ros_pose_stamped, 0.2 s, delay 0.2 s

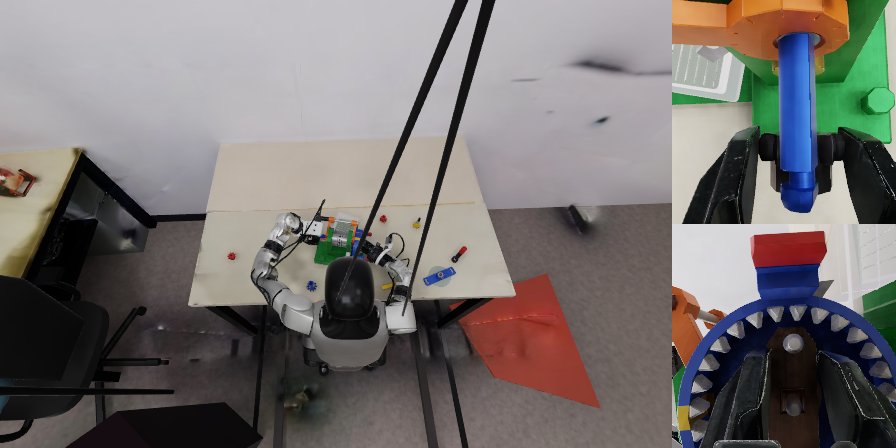R 321 -44 93, 65 76 -5, -10 2 -99, 24. L 330 114 101, 3 -56 -83, -97 19 -16, 39. Camera -179 24 1119, 49 2 -87, 1 -100 -1
right_pose: {position: {x: 0.3213, y: -0.0439, z: 0.0933}, orientation: {x: -0.667, y: 0.280, z: -0.209, w: 0.658}}
right_gripper: {position: 0.0237}
left_pose: {position: {x: 0.3302, y: 0.1142, z: 0.1009}, orientation: {x: 0.589, y: -0.752, z: 0.242, w: 0.170}}
left_gripper: {position: 0.0388}

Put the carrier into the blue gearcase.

right_pose: {position: {x: 0.3215, y: -0.0438, z: 0.0935}, orientation: {x: -0.666, y: 0.280, z: -0.210, w: 0.659}}
right_gripper: {position: 0.0000}
left_pose: {position: {x: 0.3302, y: 0.1123, z: 0.1022}, orientation: {x: 0.585, y: -0.754, z: 0.258, w: 0.150}}
left_gripper: {position: 0.0000}
